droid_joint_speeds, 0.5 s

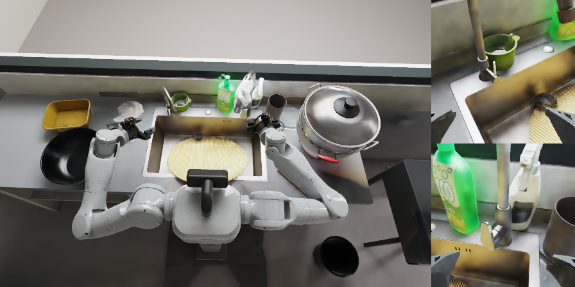R joints -78 -25 82 -138 105 43 -56, 457 -215 217, 83 13 -53, 16 -99 0, 79. L joints 112 -33 -124 -117 -42 47 -36, 437 329 174, 73 -40 -55, -51 -86 -4, 79. Camera -185 -31 1191, 46 1 -89, 4 -100 0

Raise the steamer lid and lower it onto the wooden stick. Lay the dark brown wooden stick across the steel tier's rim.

[-0.48, 0.23, 0.54, -0.04, -0.07, -0.14, 0.25, 0.00, 0.18, 0.00, 0.10, -0.26, -0.01, -0.13, 0.16, 0.00]
